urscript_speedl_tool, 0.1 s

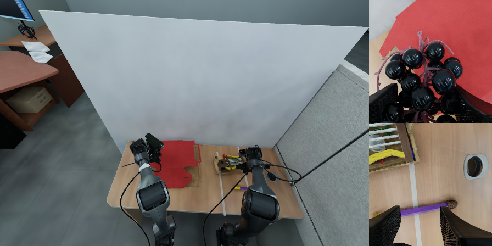R 402 794 385, 31 95 6, 95 -30 -12, 47. L -170 774 478, 10 92 39, 82 15 -56, 64. Camera 924, 2 72 69, 100 -3 0

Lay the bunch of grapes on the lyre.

speedl(in_tool([-0.013, 0.015, 0.005, -0.01, -0.04, -0.27]), a=5) # right
rq_move(133) # right
speedl(in_tool([0.035, 0.076, -0.015, -0.06, 0.00, 0.17]), a=5) # left
rq_move(153) # left
